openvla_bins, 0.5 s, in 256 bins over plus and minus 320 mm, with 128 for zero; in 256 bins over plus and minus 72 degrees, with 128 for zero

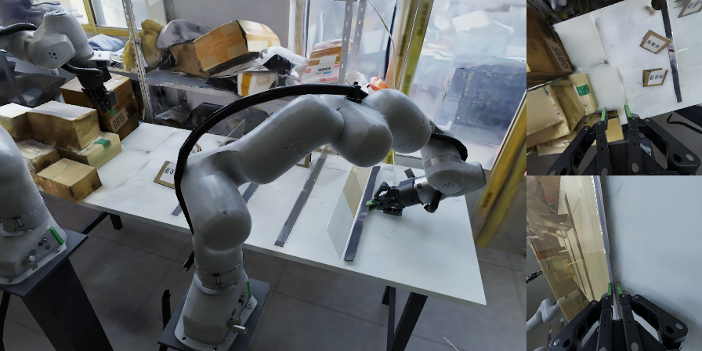R 369 102 1172, -72 31 61, 56 79 25, 13. L -559 -232 1231, 10 69 71, 88 27 -39, 40. Camera 775, 0 -82 -57

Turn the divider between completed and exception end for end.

130 129 128 114 146 102 52 128 128 128 128 128 128 118
